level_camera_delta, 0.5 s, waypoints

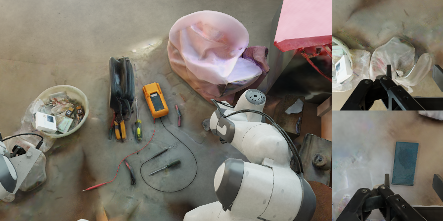R 301 1219 430, -1 100 -1, 11 1 99, 65. L -504 973 199, -9 99 4, -42 0 -91, 63. Camera 1315, 0 92 40, 100 0 0

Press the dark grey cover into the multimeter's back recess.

R495510506501506498501 L500500500501499499499
